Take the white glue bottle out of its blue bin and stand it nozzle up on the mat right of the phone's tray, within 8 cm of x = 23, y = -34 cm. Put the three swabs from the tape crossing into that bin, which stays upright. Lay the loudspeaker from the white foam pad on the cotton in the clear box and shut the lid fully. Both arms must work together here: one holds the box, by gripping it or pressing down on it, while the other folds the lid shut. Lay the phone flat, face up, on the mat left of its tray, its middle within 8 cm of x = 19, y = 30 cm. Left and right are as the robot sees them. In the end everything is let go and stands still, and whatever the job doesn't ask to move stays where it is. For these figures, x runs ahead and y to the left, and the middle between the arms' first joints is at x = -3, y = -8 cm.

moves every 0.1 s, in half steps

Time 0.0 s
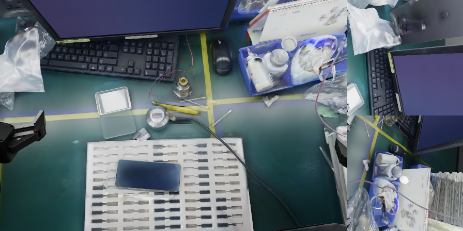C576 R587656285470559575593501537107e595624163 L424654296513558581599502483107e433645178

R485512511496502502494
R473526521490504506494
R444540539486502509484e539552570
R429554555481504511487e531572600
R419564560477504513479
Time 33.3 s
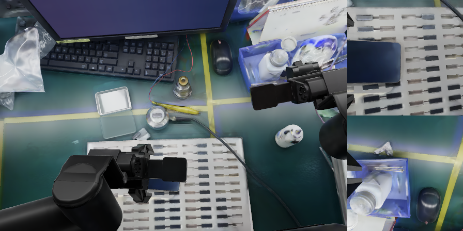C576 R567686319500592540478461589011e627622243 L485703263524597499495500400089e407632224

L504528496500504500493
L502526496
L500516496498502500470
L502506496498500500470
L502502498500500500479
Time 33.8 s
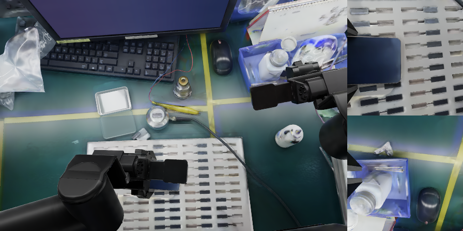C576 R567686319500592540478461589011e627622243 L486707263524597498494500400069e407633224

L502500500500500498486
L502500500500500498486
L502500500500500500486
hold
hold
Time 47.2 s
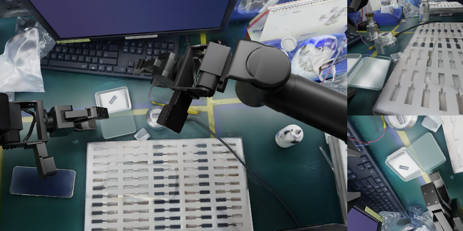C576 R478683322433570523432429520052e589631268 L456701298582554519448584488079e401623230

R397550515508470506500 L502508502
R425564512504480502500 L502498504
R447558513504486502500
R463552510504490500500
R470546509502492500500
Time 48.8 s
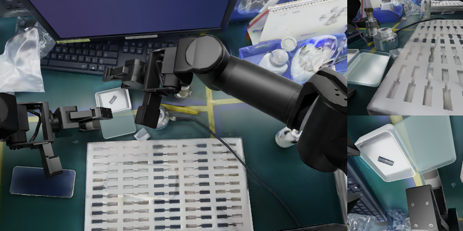C576 R459701325426566514434425506054e561628275 L457704299582553520448585487079e403625231

R502506498
R502506498
R502506498
R502506498
R502506498
R502506498
R502506498
R502506498 L510500502
R502504498 L520500505
R502504498 L526494495
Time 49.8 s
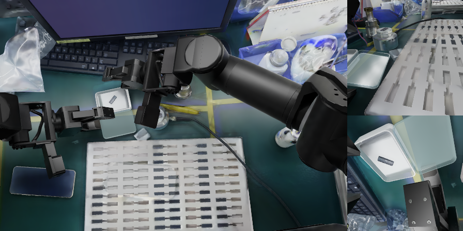C576 R458701325426566514434425506054e561628275 L459704299582554520448584487079e403626231

R502504496 L527492485
R502504496 L519482479
R502506498 L513470479
R502506498 L504462492
R502504498 L502460504
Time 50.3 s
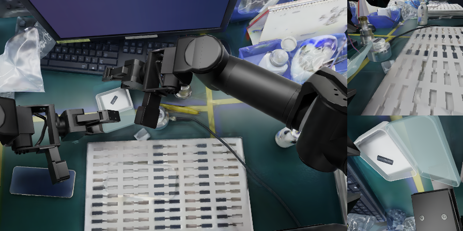C576 R458701324426566514434425506054e561628275 L463699296582553520448585487079e400625226

R502504498 L497460518
R502504498 L493462528
R502504498e502492508 L490470540
R502504498e502490508 L490480546
R504504498 L492490548
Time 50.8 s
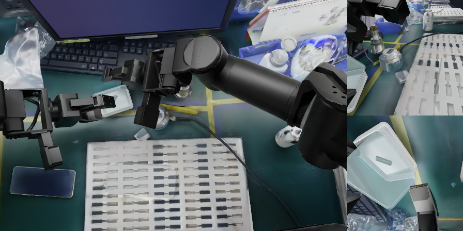C576 R458701324426566514434425506054e561626276 L461691303582553520448585487079e401623231

R504504498 L492498548
R504504498 L494506536
R504504500 L497512524
R516488503 L500510510
R526472505 L502506506
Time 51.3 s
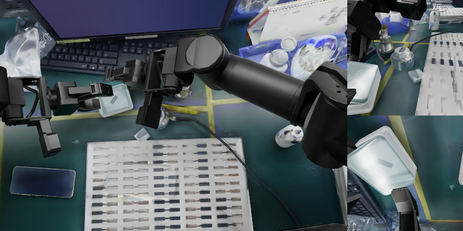C576 R461701324428568514432426505054e564626276 L459692310582553520449585487079e405623238

R536450502 L502514506
R536430494 L500522510
R537434490 L500522510
R531440487 L500518510
R514462493 L502508506
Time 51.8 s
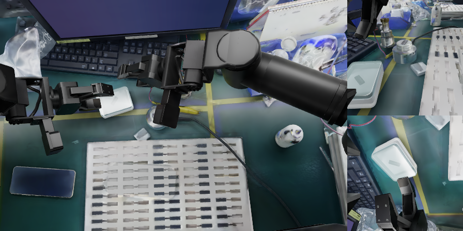C576 R470690322428568514432427506054e580626276 L459697312582553520448585487079e407624241

R500480500 L504502504
R494488502
R494488504
R494488504
R494488504
R496492502
R496494502
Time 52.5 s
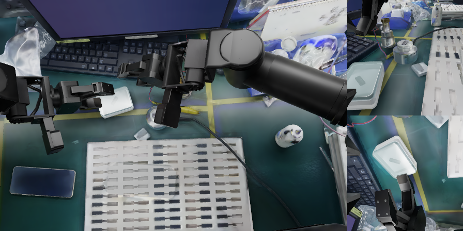C576 R470688322427567514433426506054e581626276 L459697312582553520448585487079e408624242

R498496502
R498496502
hold
hold
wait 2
R506484498500500500514 L498486498
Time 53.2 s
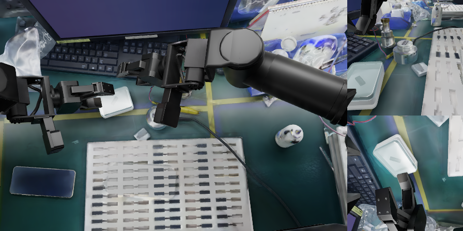C576 R470687322427567514433426506056e582625276 L459697312582553520448585487079e407624241

R514468497500500500514 L498472498
R522456499500500500528 L475456485500500498508
R524450499500500500521 L453450472500500498508
R522452499502500500526 L438452465500500500514
R520458499502500500516 L440452463500500500510
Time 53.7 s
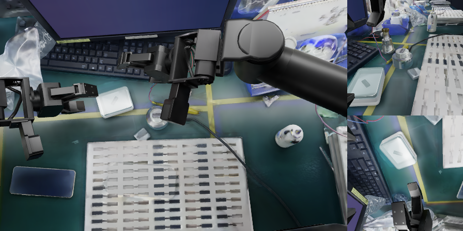C576 R474677321427567514433426505089e588623276 L452688308583553520449585487089e401620236

R514478501500500498510 L451462470500500500510
R508492502 L463472476500500500506
L483484487
L492492494
R504502502 L500496498
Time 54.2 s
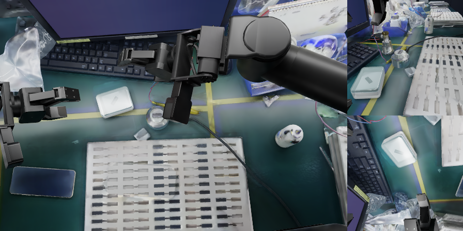C576 R475674321427567514433426505099e590622276 L445682303582553520448585487099e396615231

R504502502 L498496498
L498496500
L498496500
hold
hold
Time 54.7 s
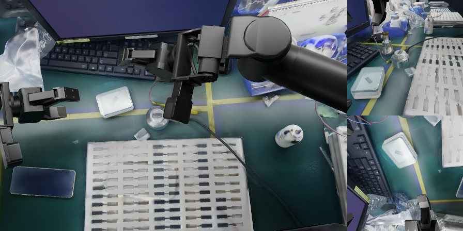C576 R475674321427567514433426505099e590622276 L445682303582553520449585487099e396615231

hold
hold
hold
hold
hold
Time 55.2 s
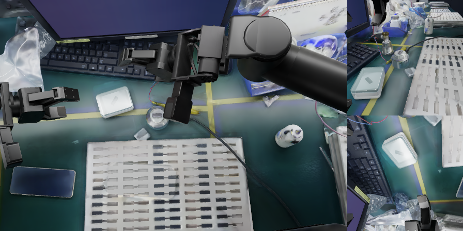C576 R475674321427567514433426505099e590622276 L445682303582553520449585487099e396615231

hold
hold
hold
hold
hold
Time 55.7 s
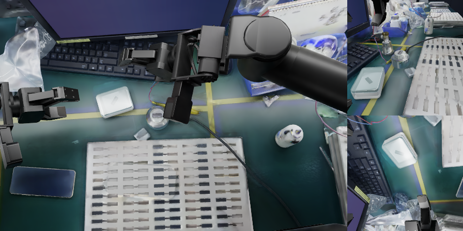C576 R475674321427567514433426505099e590622276 L445682303582553520449585487099e396615231

done
